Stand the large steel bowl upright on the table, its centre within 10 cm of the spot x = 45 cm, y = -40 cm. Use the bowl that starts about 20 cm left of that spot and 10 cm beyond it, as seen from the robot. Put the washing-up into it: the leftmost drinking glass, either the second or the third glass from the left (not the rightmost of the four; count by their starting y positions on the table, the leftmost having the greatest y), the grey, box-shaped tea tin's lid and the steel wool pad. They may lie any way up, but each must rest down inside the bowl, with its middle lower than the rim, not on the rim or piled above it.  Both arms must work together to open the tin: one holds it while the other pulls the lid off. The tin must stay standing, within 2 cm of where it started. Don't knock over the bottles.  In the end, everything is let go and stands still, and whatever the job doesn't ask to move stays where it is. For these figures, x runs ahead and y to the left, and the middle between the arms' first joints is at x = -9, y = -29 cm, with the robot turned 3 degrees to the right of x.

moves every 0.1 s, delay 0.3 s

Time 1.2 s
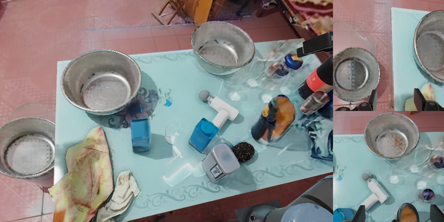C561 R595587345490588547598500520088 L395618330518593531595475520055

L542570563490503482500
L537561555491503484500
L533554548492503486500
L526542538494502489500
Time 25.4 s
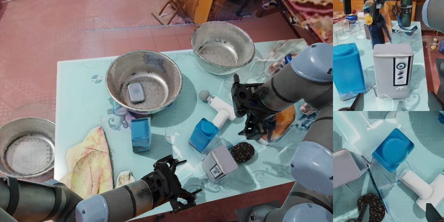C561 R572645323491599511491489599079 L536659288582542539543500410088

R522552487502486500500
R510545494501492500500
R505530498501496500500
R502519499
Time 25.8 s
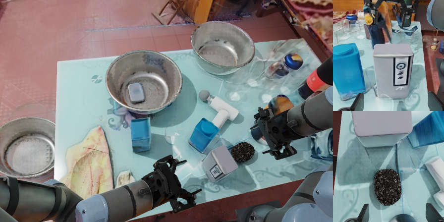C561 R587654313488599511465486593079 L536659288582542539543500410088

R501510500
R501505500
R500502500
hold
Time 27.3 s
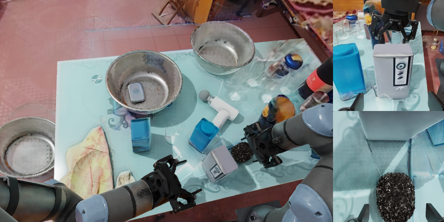C561 R587676313487599511459485590079 L536659288582542539543500410088

R499513501
R500506500
R500502500
R500500500500500500460
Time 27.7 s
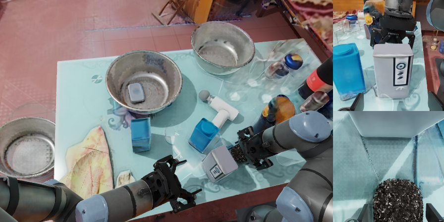C561 R586685313487599511459485590079 L536659288582542539543500410088

R500500500500500500460
R500500500500500500460
hold
R500500500500500500460
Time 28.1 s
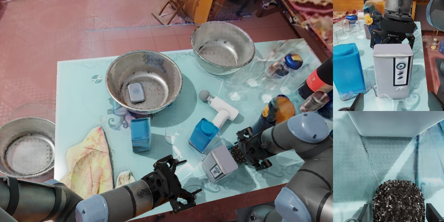C561 R586686313487599511459485590078 L536659288582542539543500410088

R500500500500500500460
R500500500500500500460
R500500500500500500460
hold
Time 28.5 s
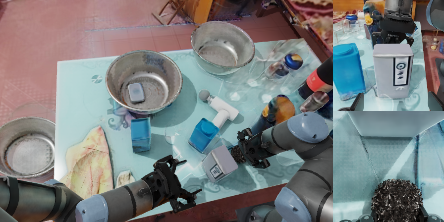C561 R586686313487599511459485590054 L536659288582542539543500410088

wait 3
R501493499
R502486499
R504476497
R504467497
R504467497
R504469497
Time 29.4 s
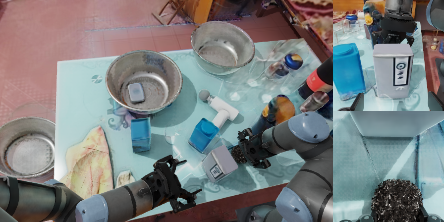C561 R586685313488599511459485590054 L536659288582542539543500410088

R503478498
R502485499
R501492499
R500495500
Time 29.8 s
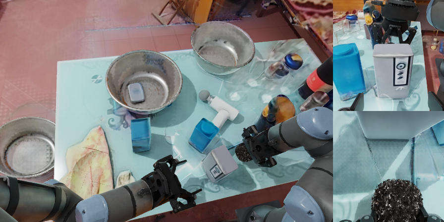C561 R587678312488599511459485590054 L536659288582542539543500410088

R500497500
hold
hold
hold
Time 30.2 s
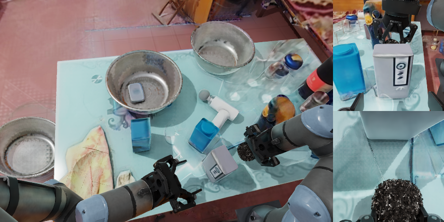C561 R588675312488599511459485590053 L536659288582542539543500410088

R501491499
R502483498
R502466497
R503451497500501500490
R495433501499506501490
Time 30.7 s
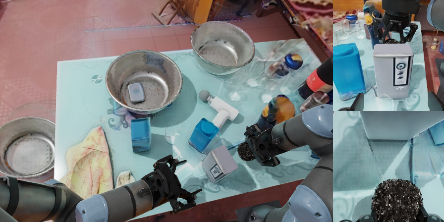C561 R588674312488599511459485590053 L536659288582542539543500410088

R488419505499511501490
R468420517498520501490
R451425527497527501490
R434443539497534501490
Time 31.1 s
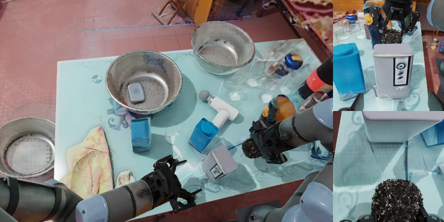C561 R588664312487599511460485591053 L536659288582542539543500410088

R421461547496539502490
R413477553496541502490
R407488556497543502490
R405495558496543502490
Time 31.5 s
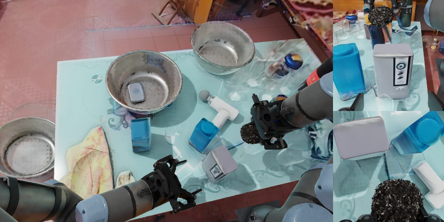C561 R578646318489599511480486597053 L536659288582542539543500410088

R404499558496543502490
R404501559496543502490
R403502559496543502490
R403502559496543502490
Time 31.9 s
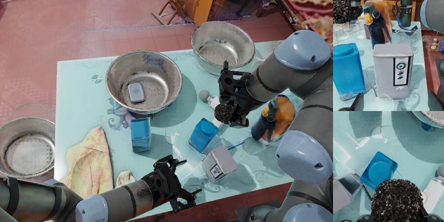C561 R556641331491599512515490598053 L536659288582542539543500410088

R403502559496544501490
R404502559496544501490
R404502559496544501490
R405506558496543501490
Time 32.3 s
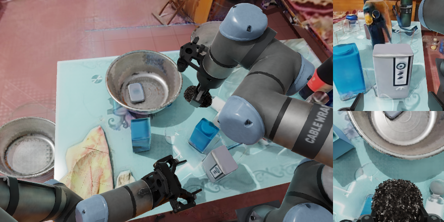C561 R533641345494599511549494587053 L536659288582542539543500410088

R405509558497543502490
R410526555497541502490
R415541551497539502490
R432562541497531501490
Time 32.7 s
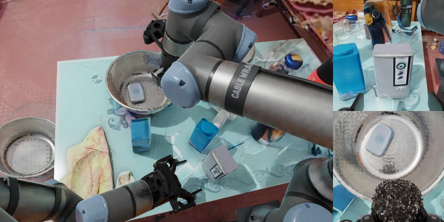C561 R510641359496600509577497563053 L536659288582542539543500410088

R447578532498524501490
R465582521498516500490
R479583512499509500490
R488572506499505500490
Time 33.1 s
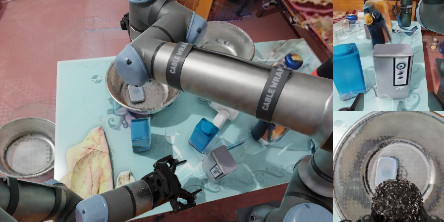C561 R490649371498600508593499536053 L536659288582542539543500410088

R495563502
R498548500
R499536499
R500524499
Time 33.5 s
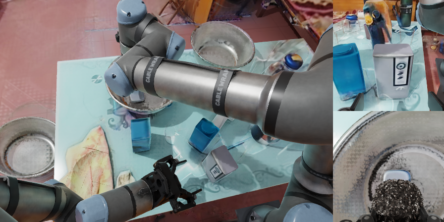C561 R483668375498600507597500526053 L536659288582542539543500410088

R500516499
R500510499500500500520
R500507499500500500520
R500504499500500500520
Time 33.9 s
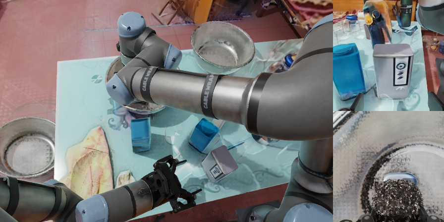C561 R483677375498600507597500525053 L536659288582542539543500410088

R500503500500500500520
R500503500500500500513
R500503500
R500503499
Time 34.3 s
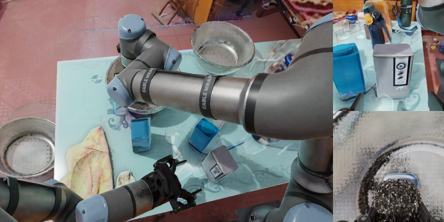C561 R483678375498600507597500525066 L536659288582542539543500410088

R500503499
R500503499
R500502499
R500502499
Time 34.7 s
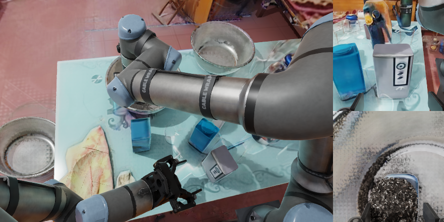C561 R483679375498600507597500525072 L536659288582542539543500410088

R500502499
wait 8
R500491501
R500483501
R501464501
R502445501
R517429502500502500516
R532418502500503500516
R558429504499506500516
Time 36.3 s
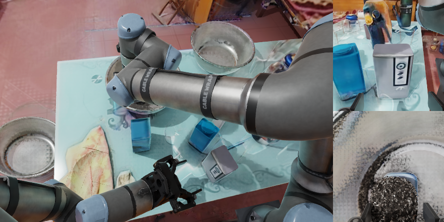C561 R483676375498600507597500525072 L536659288582542539543500410088

R579442505499508500515
R596462505498510500500
R606478505498511500500
R612487505498511500500
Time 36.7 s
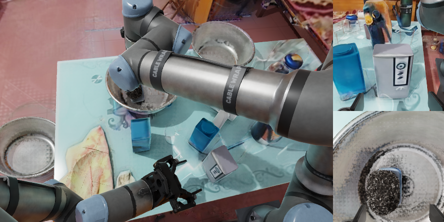C561 R490659376499600506597500523087 L536659288582542539543500410088

R614493505498512500500
R615496505498512500500
R615497505498512500500
R615498505498512500500
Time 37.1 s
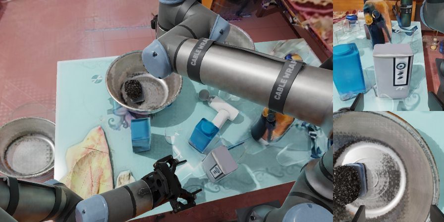C561 R511653377499600505599500516088 L536659288582542539543500410088

R616498505498512500500
R612498505498511500500
R608498504498511500500
R594502503498510500500
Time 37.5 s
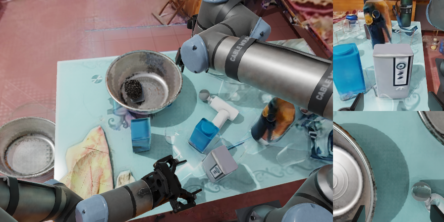C561 R542652379500600503600500504088 L536659288582542539543500410088

R581506502498508500500
R558512501499506500500
R539516501499504501500
R523513501
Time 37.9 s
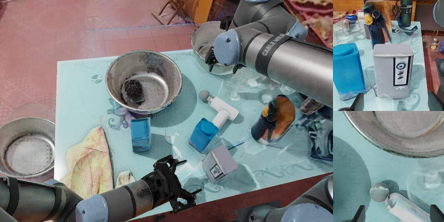C561 R567652380500600501600500495088 L536659288582542539543500410088

R512510500
R506506500
R503503500
R502501500
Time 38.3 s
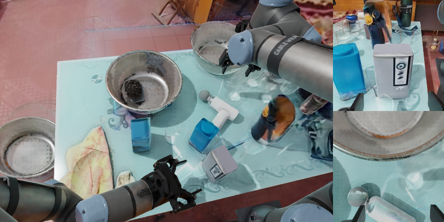C561 R578655381500600500600500491088 L536659288582542539543500410088

hold
hold
hold
hold
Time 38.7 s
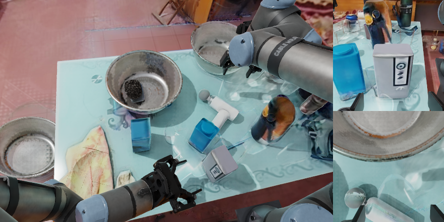C561 R580657381500600500600500491088 L536659288582542539543500410088

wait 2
R500508499
R500516498
R500531498
R500544497
R500548498
R500548498
R499539499
R499531499
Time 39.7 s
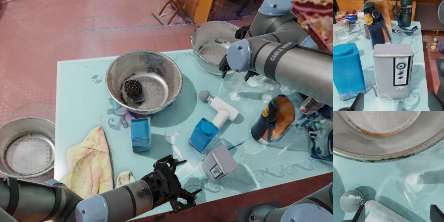C561 R580661380500600500600500491088 L536659288582542539543500410088

R499520500
R499512500
R499506500
R499502500
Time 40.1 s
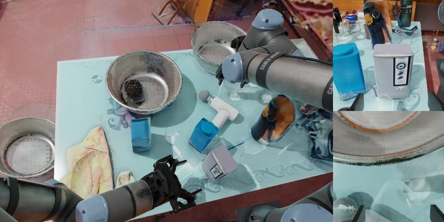C561 R580672380500600500600500491088 L536659288582542539543500410088

R499500500500500499460
R500500500500500499460
R500500500500500499460
hold
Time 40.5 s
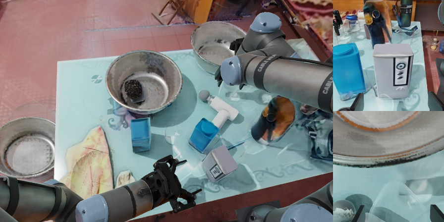C561 R580675380500600500600500491088 L536659288582542539543500410088

R500500499500500500460
R500500499500500500460
R500500499500500500460
R500500500500500500460
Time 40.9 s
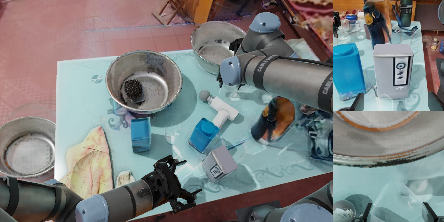C561 R580675380500600500600500491070 L536659288582542539543500410088

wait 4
R500493500
R500486500
R500476499
R500465501
R500465501
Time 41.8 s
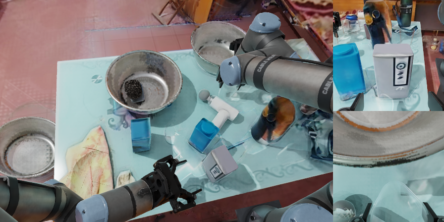C561 R580675380500600500600500491070 L536659288582542539543500410088

R500467501
R500476501
R500484500
R500490500
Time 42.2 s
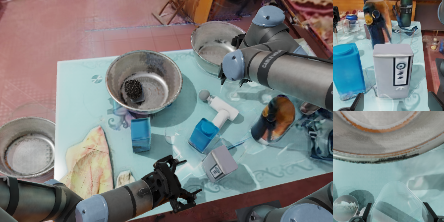C561 R580668380500600500600500491070 L536659288582542539543500410088

R499494501
R499496501
R499497501
R499497501
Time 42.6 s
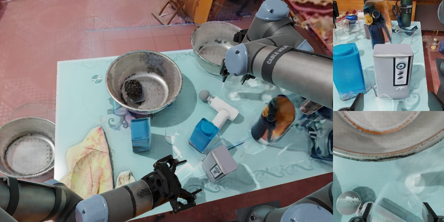C561 R580664380500600500600500491070 L536659288582542539543500410088

R500497501
R500497501
R500498501
hold
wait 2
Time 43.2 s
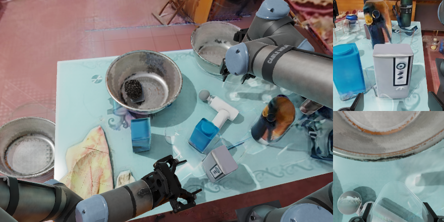C561 R580664380500600500600500491070 L536659288582542539543500410088

R500492500
R500484500
R495468500
R491454501500499500490
R473442503500496500490
R456435505500494500490
R434445507500492500490
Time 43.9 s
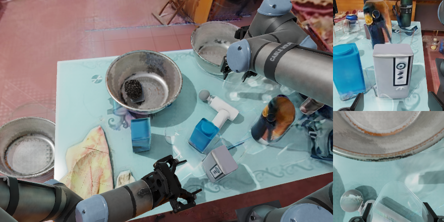C561 R580661380500600500600500491070 L536659288582542539543500410088

R418457509500490500490
R405472511500488500490
R398485512499487500490
R394494512499487500490
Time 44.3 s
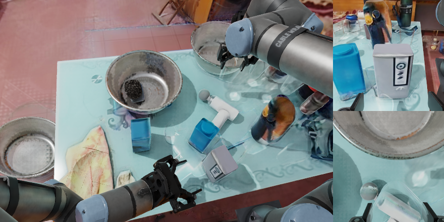C561 R570646382500600500600500495070 L536659288582542539543500410088

R392498512499486500490
R390501512500486500490
R390503512500486500490
R393514512500487500490
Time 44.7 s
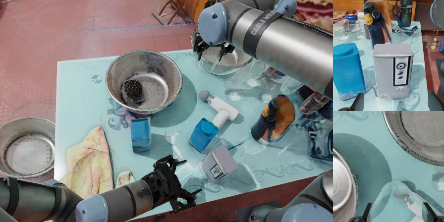C561 R550640384500600500600500504070 L536659288582542539543500410088

R396526511500487500490
R414547509500490499490
R431566507500492499490
R454574505500494500490
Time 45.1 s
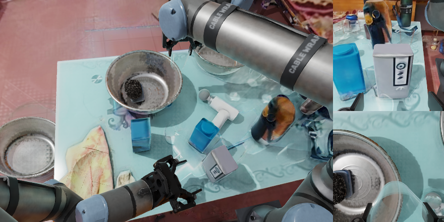C561 R521641388499600500599500517070 L536659288582542539543500410088

R472578503500496500490
R485570501
R493562500
R497547499
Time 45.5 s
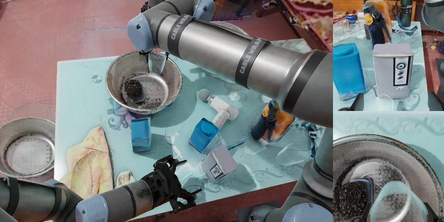C561 R503653390500600501597500524070 L536659288582542539543500410088

R499536499
R500525498
R500517498
R500511499499500499514
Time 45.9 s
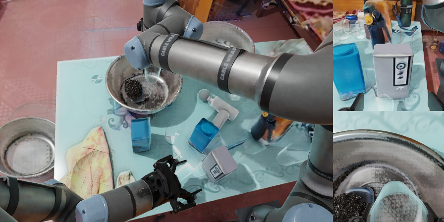C561 R500668390499600501597500526070 L536659288582542539543500410088

R500507499499500499510
R500505499499500499510
R500504499499500500510
R500503499500500500506
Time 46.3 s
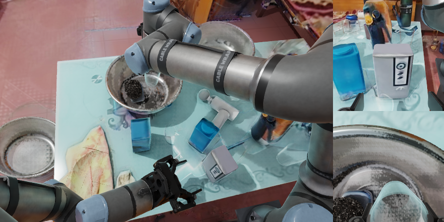C561 R500672390500600501597500526070 L536659288582542539543500410088

R500503499
R500503499
R500503499
R500502499
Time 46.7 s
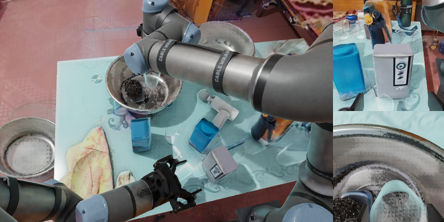C561 R500672390500600500597500526080 L536659288582542539543500410088

R501502499
hold
hold
hold
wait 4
